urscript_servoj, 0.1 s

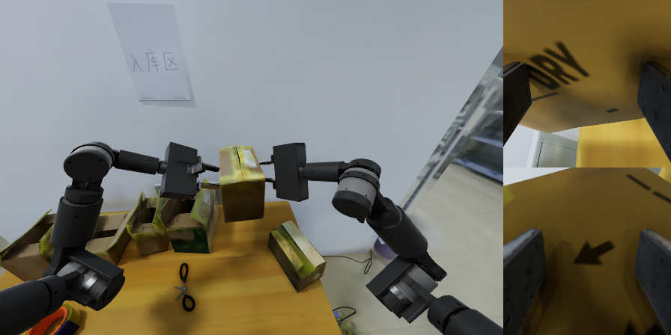R joints 157 -96 45 91 29 -76 -50, 615 -42 369, 67 61 -44, -50 -8 -86, 46. L joints -136 -92 113 -107 -45 90 45, 593 118 357, 41 -76 -50, -86 -13 -49, 57. Torso joints 490. Base. Head 0 32. Camera 143 1 680, 85 0 -53, 0 -100 0
servoj([2.7459, -1.6834, 0.7889, 1.5811, 0.5028, -1.3183, -0.8773]) # right
rq_move(117) # right
servoj([-2.3812, -1.6118, 1.9657, -1.8682, -0.7912, 1.5724, 0.7774]) # left
rq_move(85) # left
set_torso([0.490])
set_base([0.000, 0.000, 0.0000])
set_head([0.0000, 0.5556])

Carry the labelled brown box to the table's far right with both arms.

servoj([2.7477, -1.6865, 0.7906, 1.5796, 0.5063, -1.3194, -0.8746]) # right
rq_move(115) # right
servoj([-2.3818, -1.6133, 1.9639, -1.8682, -0.7936, 1.5711, 0.7769]) # left
rq_move(88) # left
set_base([0.000, -0.001, -0.0030])
